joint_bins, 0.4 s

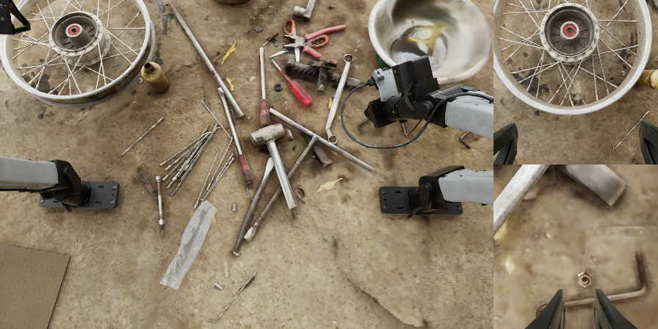R joints 22 73 29 -21 -1 -1, 243 -338 31, 39 18 -90, 40 -91 -1, 25. L joints 12 78 101 -86 6 11, 273 484 307, 46 0 -89, 1 -100 0, 98. Camera -141 -11 767, 29 2 -96, 2 -100 -1

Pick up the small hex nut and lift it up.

128 139 124 143 127 128 63 128 128 128 128 128 128 255
